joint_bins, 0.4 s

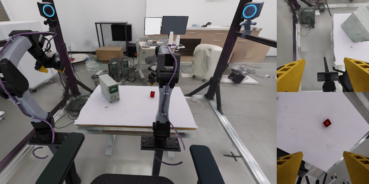R joints -2 101 98 -77 -4 -41, 360 -313 188, 18 6 -98, 62 -78 7, 93. L joints 12 78 97 -84 7 10, 273 350 294, 44 -2 -90, 0 -100 3, 93. Camera -435 -211 612, 84 4 -54, 5 -100 0

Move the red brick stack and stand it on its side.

138 164 146 132 133 103 255 128 128 128 128 128 128 255
